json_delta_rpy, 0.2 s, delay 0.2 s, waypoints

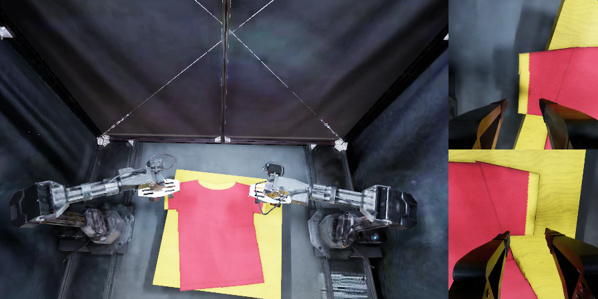R 95 -171 141, 3 1 -100, -18 -98 -1, 40. L 109 233 120, 0 0 -100, 17 -99 0, 39. Camera -170 5 1137, 44 -1 -90, 2 -100 2

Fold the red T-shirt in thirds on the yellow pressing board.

{"right": {"position": {"x": 2.4, "y": -6.9, "z": -22.5}, "rotation": {"roll": -0.9, "pitch": 1.5, "yaw": -2.0}, "grip": 0.64}, "left": {"position": {"x": -1.3, "y": 3.4, "z": -1.8}, "rotation": {"roll": 0.5, "pitch": 0.1, "yaw": 0.2}, "grip": 0.64}}
